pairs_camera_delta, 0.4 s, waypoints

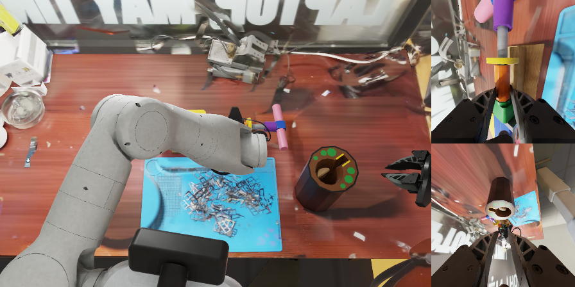R 372 60 858, -55 3 83, -50 79 -36, 23. L 44 -48 1149, -8 -25 96, 0 97 26, 26. Camera 1121, 0 -42 -91

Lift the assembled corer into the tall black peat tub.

R: position x=+0 y=+0 z=+0 rotation rx=+0.0 ry=+0.0 rz=+0.1 grip=-1 | L: position x=-1 y=-22 z=-30 rotation rx=+1.0 ry=+0.1 rz=-0.3 grip=-26
